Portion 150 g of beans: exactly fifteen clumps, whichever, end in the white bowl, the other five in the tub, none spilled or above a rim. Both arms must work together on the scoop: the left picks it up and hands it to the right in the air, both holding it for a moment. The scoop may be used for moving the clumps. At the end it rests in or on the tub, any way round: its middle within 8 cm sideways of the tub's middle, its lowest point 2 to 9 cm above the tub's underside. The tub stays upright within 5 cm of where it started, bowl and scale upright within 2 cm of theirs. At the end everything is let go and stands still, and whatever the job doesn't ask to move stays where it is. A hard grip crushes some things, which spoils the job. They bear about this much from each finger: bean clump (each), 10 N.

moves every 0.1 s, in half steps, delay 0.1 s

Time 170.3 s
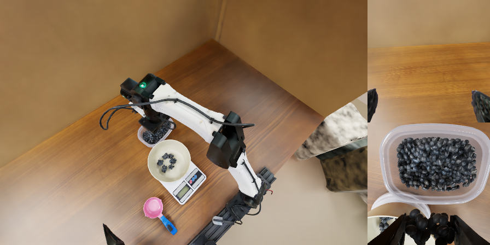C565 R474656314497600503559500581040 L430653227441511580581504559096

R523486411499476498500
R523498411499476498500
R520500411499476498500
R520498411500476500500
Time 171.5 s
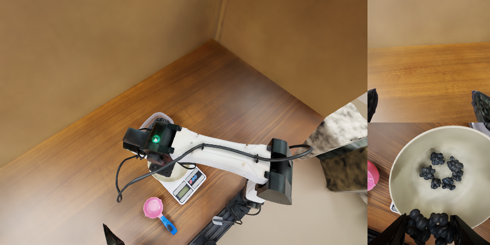C565 R484657280496600502535500594040 L430653227441511580581504559096

R510580505496504490500
R510570505496504490500
R508556503496504490500
R508554503495502488500
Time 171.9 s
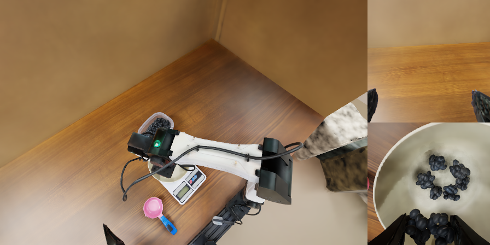C565 R484666281497600502536499593040 L430653227441511580581504559096

R507554502496502490500
R508556503496502490500
R510552502496502490500
R507548502496502490500
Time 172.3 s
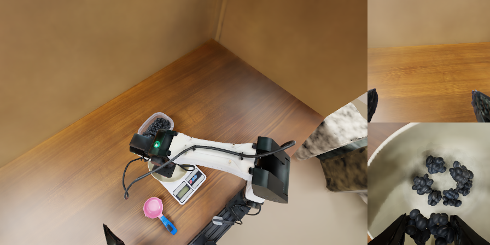C565 R484670282498600502537499593040 L430653227441511580581504559096

R507546502496502490500
R508548501496502490500
R510548502496502490500
R510542499496502490500
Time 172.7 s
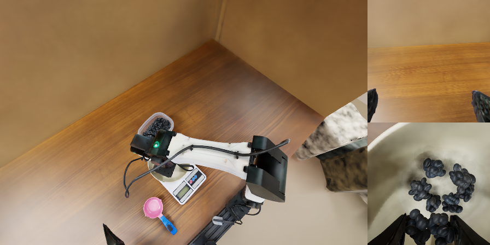C565 R484673282498600501537499593040 L430653227441511580581504559096

R510536499495502491500
R509532498496502493500
R507530499496500493500
R507528496498500491500
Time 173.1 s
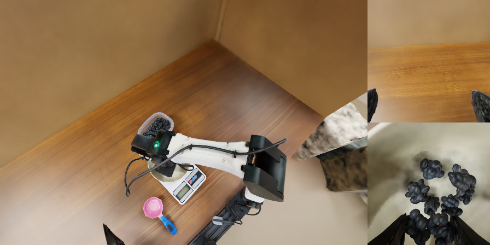C565 R484674283499600501538499593040 L430653227441511580581504559096

R507528496498500491500
R507528496496500493500
R507528496496500493500
R507528496496500493500
R507528496496500493500
R507528496498500491500
R506528498498500491500
R507528496496500493500
R507528496496500493500
R507528496496500493500
R507528496496500493500
R507528496498500491500
R506528498498500491500
R506528498496500493500
R507528496496500493500
R507528496496500493500
R506528498496500493500
R506528498498500491500
R506528498498500491500
R506528498496500493500
R506526498496500493500
R507526496496500493505
R506526498496500493505
R506526498496500493500
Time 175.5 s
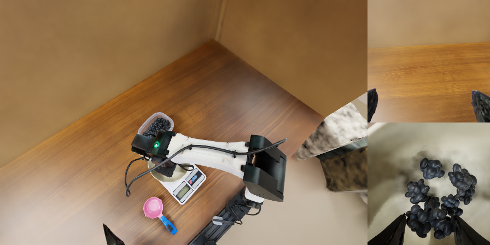C565 R484674283499600501538499593045 L430653227441511580581504559096

R506526498498500491500
R506526498498500491500
R506526498496500493500
R506484498496500493500
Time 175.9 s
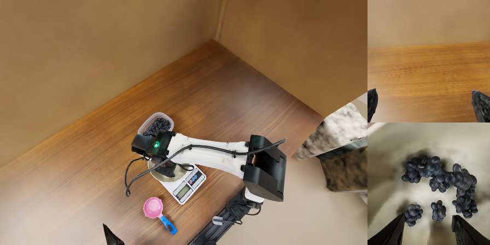C565 R484674283499600501538499593045 L430653227441511580581504559096

R506440498496500493500
R493402504
R479384510502502506500
R470406524502506509500
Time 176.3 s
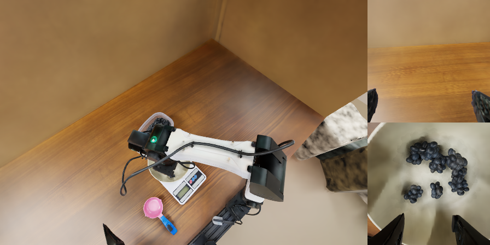C565 R486661282504600499538499593045 L430653227441511580581504559096

R461432534502510509500
R453470549502516506500
R447502557501518504500
R446518563500520500500
